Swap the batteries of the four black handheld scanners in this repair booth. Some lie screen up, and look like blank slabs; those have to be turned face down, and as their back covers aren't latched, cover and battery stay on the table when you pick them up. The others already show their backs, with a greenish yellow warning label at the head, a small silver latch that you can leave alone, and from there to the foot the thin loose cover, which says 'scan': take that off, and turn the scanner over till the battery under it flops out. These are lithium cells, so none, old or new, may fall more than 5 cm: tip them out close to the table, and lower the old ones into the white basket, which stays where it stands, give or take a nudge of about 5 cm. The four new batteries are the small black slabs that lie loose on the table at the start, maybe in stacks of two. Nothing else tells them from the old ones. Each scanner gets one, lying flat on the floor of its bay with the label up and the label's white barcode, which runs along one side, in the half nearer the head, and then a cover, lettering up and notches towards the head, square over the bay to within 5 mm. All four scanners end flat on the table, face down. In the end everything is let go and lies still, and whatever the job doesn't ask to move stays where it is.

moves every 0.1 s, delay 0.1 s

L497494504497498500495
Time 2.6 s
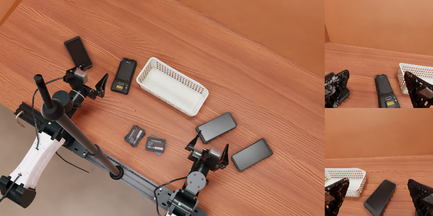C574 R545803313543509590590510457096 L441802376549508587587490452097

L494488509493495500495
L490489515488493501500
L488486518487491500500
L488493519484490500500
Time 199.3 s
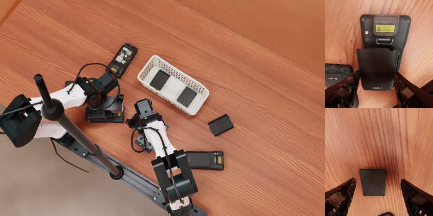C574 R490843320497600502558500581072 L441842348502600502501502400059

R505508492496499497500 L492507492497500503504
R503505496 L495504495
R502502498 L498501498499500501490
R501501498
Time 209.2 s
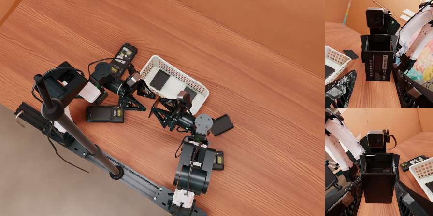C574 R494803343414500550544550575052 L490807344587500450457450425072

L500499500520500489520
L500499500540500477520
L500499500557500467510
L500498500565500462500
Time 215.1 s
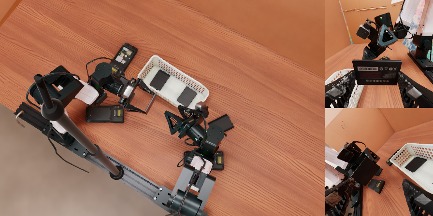C574 R510806339433510574557570543078 L490806343588502453453499412072

R524518502481521504500 L497504510441493531500
R527512505483520502500 L495504516458487522500
R528513506483520502500 L494505520471484516500
R529511506483520501500 L494506523478482513500
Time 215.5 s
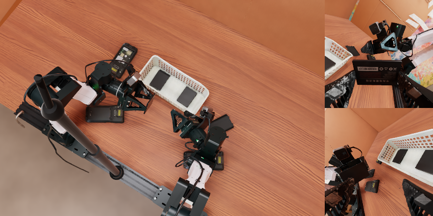C574 R516811339447524582559579515078 L489808345590504457469437429072

R528513505482519500500 L494505525482481512500
R528514503481519500500 L494504526484481511500
R528517503480517499500 L496496529488481509500
R528520502479517500500 L498490532489482508500
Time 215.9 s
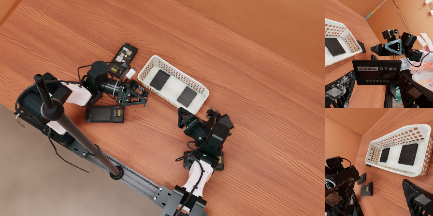C574 R523816339461541582558580487078 L487810351596511472493418443072

R528516501478516499500 L497488532490482508500
R528514500476516499500 L498485534491482507500
R529510500476515497500 L497485534491482507500
R530508500477514496500 L497485534491482508500
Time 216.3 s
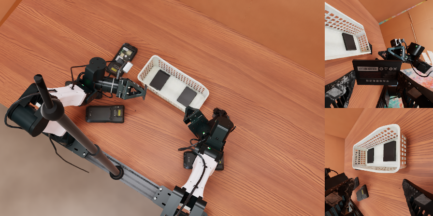C574 R530819338472561574554574460078 L484811357597521486514410459072

R529509499476513495500 L496486534490482508500
R528510498476512495500 L496484534491482508500
R528513498475511494500 L496485535491482508500
R527515497475511494500 L495484534491482508500
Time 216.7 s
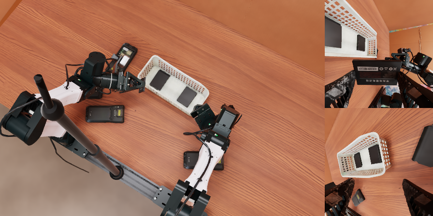C574 R537819337481578559551559438078 L482811364594533498532408480072

R527520496474510493500 L495487535491482509500
R525524495474508492500 L495490535491482510500
R523530495474506492500 L495491535490482511500
R522534494474505492500 L494493536490482511500
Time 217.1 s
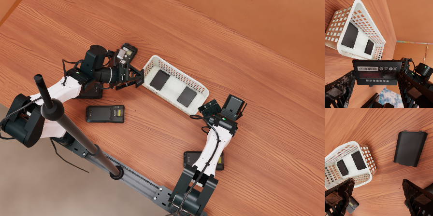C574 R545823337489592538547539421078 L479811370588547507547412502072

R519535494477504493500 L493494537489482512500
R517534494479503493500 L492495537489482513500
R512530493483502494500 L492494537490482513500
R509527494485502495500 L492494537491482513500
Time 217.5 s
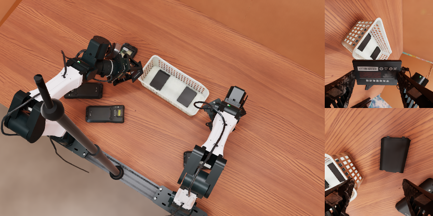C574 R551832336495598519547519414078 L476811377577562511558423525072

R506523494487502496500 L492495537491482513500
R505520494489501497500 L491496537491482514500
R503519494490501497500 L491497537491482514500
R502518494491501498500 L490498538492482515500
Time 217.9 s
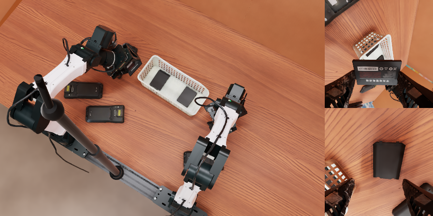C574 R554837336499599510547509412078 L473811384564576513565439546072

R498522489491501499500 L490502538493482516500
R494525484490501501500 L489505538493482516500
R493524485491501501500 L488512537493483517500
R493525486492500501500 L487517537493483518500
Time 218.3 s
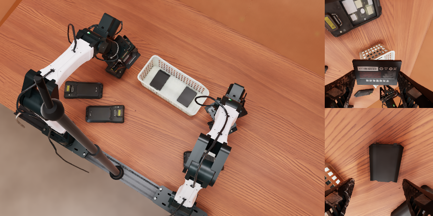C574 R555840335500600507546506412078 L470813391547588511565458563072

R493522486492500501500 L487525537493483519500
R493520486492500501500 L487530537494483519500
R493518487492500501500 L487534535495485519500
R493518487492500501500 L487536532496486518500
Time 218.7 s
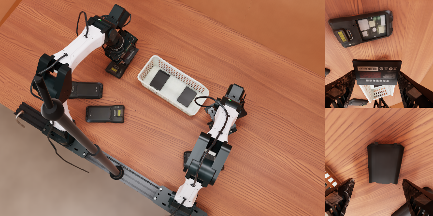C574 R555841335500600506546506412078 L467821399527596506561478576072

R493518487493500501500 L488532529498489515500
R493517487493500501500 L489529525499490514500
R494514489494501501500 L490523521499492511500
R497507494496501500500 L492520519500494510500
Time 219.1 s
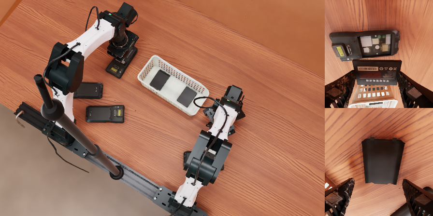C574 R553844333499600502547502412078 L464831405512599503555491583072

R499503497 L493518517500495508500
R500501498 L494517516501496506500
R500501498 L494517510500497505500
L493516506499498504500
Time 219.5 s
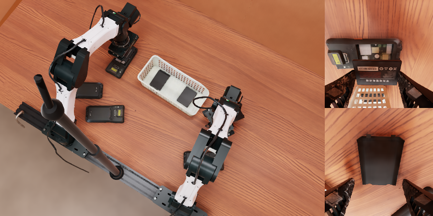C574 R553846332499600500546500411078 L463836407505600501552496585072

L493516503499499504500
L493517502498499504500
L492517501498499504500
L492520500498499504500
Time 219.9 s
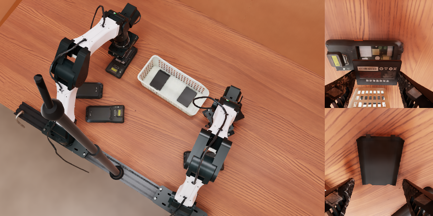C574 R553846332499600500546500411078 L462837407504600501552497585072

L493521501498499504500
L493521502498499504500
L493521502498499503500
L493518501499500503500
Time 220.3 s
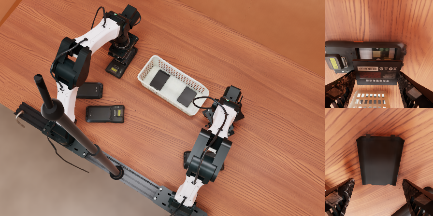C574 R553846332499600500546500411078 L462839407504600500552498586072

L493515501499500503500
L493513501499500503500
L494512502499500503500
L494512502499500503500
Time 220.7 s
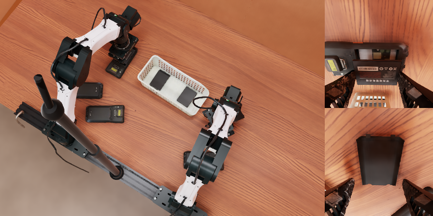C574 R553846332499600500546500411078 L462841407503600500552498586072

L494511502499500503500
L496507501
L498503501
hold
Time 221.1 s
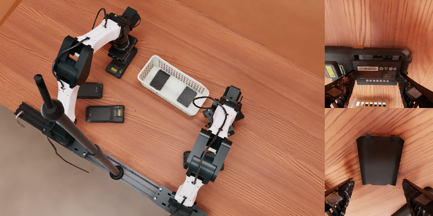C574 R553846332499600500546500411078 L461843407501600500551500586072

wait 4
R500503500 L500500501
R499506499 L500501502499500499500
R499508499500501500500 L499502502
R500506501 L500501502
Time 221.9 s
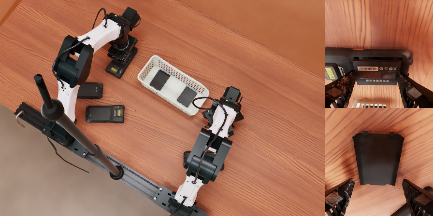C574 R552847331499600499546499411078 L460844407500600499551501586072

R501505503 L502498502
R501505503 L503498502
R501504503 L503498502
R501502503 L503498502
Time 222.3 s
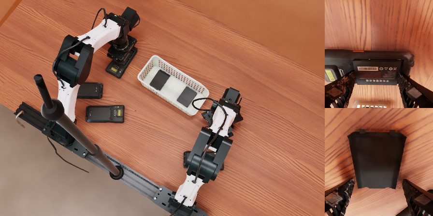C574 R552849331499600499546499411078 L460845407500600499551501586072

R501501503 L503498502
R501501503 L503498502
R501501503 L503498502
R501501503 L502498501
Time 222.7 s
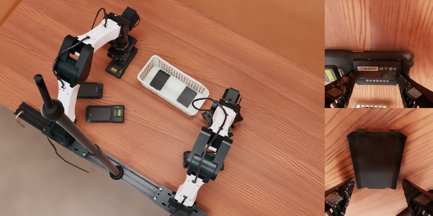C574 R552849330499600499546499411078 L460845407500600499551501586072

R501501503 L502498501
R501501503 L501498501
R501501503 L501498501
R501501503
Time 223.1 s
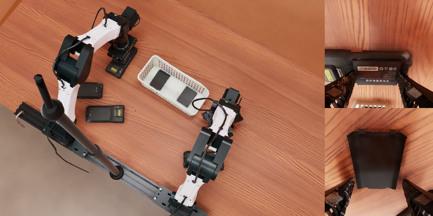C574 R552849330499600499546499411078 L460844408501600499551501586072

R501501503
R501501503 L501499500500500500514
R501501503 L500499500500500500510
R501501503 L500499500500500500505
R501501503
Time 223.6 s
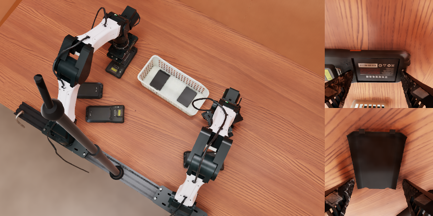C574 R552849330499600499546499411078 L460844408501600499551500586083

R501501503
R501501503
R501501503
R501501503
R501501503
R501501503
R501501503
R501501503
R501501503
R501501503
R501501503
R501501503501502500474
R501501503501502500474
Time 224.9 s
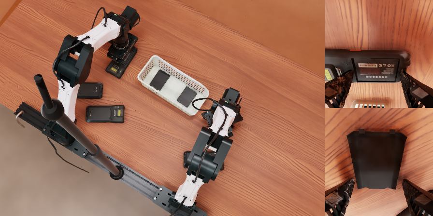C574 R552849331499600499546499411071 L460844408501600499551500586082

R501501502501501500487
R501501502501501499493
R501501501501501500494
R501501501501500500494
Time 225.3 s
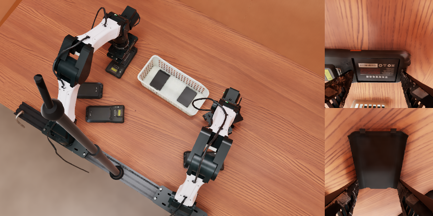C574 R552849331499600499545500411059 L460844408501600499551500586082

R504479509505500498490 L503480500504500496500
R507458516509501496504 L505459500507500493500
R505444516512502497500 L508447495508499488500
R504433519515503497500 L509444490509499485500
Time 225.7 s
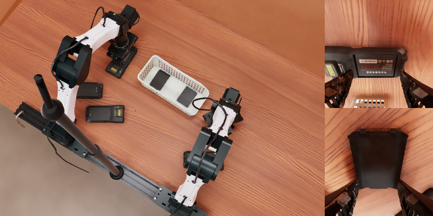C574 R552847331499600499544500410059 L461839408504600502551496586082

R501432517516504498500 L510452484507499483500
R498436514515504500500 L511460480505499482500
R495439511514504502500 L513464479505499479500
R494438512515504502500 L515465477505499477500
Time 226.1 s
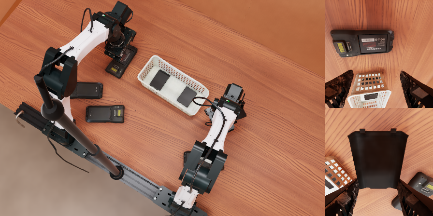C574 R551831333500600508541507409059 L464824404521597510550480585082

R493437512516505502500 L516470475505500475500
R493437511517506503500 L518476473505502474500
R488446507518507505500 L518485472504504475500
R483456503519508508500 L518492471503505475500
